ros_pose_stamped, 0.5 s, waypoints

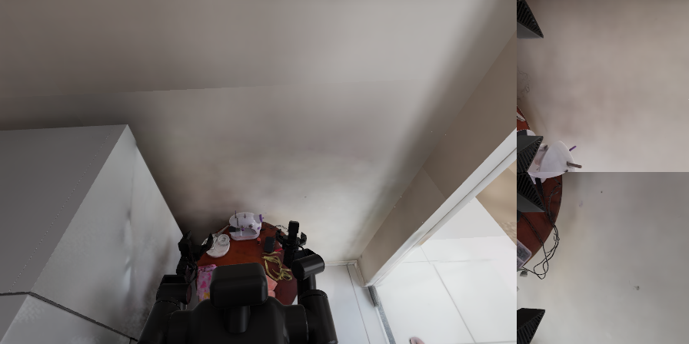R 471 -236 193, 76 -15 -64, -21 -98 -2, 103. L 478 231 223, 94 -14 -30, -14 -99 1, 103. Camera -113 -70 1346, 66 -1 -75, -3 -100 -2
right_pose: {position: {x: 0.4713, y: -0.2359, z: 0.1926}, orientation: {x: 0.899, y: -0.099, z: 0.424, w: 0.037}}
right_gripper: {position: 0.1030}
left_pose: {position: {x: 0.4778, y: 0.2313, z: 0.2230}, orientation: {x: 0.803, y: -0.054, z: 0.591, w: 0.048}}
left_gripper: {position: 0.1030}

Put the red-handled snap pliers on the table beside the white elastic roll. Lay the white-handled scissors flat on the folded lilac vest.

right_pose: {position: {x: 0.4504, y: -0.2412, z: 0.1013}, orientation: {x: 0.864, y: -0.353, z: 0.333, w: 0.134}}
